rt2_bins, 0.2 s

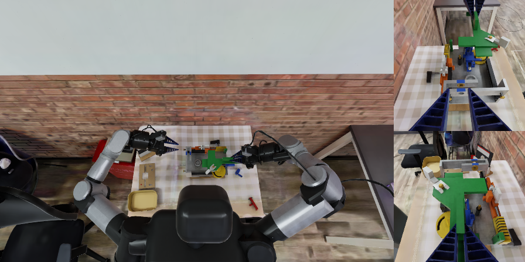R 356 -185 305, 1 85 -52, 100 -1 1, 10. L 413 96 337, 1 -90 -44, -100 -1 0, 28. Camera 25 -4 1296, 45 0 -89, -1 -100 0

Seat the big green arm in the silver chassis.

0 136 133 127 126 128 130 255 128 128 128 128 128 128 186
